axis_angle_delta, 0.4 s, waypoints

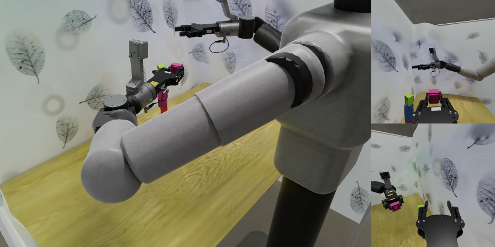R 586 -115 337, 47 88 -1, 88 -47 -1, 58. L 455 36 275, 24 -97 9, -97 -24 0, 31. Camera -182 620 632, 60 -59 -54, -70 -71 0

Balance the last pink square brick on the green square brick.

right position: 0.0 0.0 0.0; rotation: -0.71 -0.17 0.68 0.1; gripper: 5.8
left position: 5.7 -1.3 -0.3; rotation: 0.58 0.44 0.69 0.1; gripper: 2.5
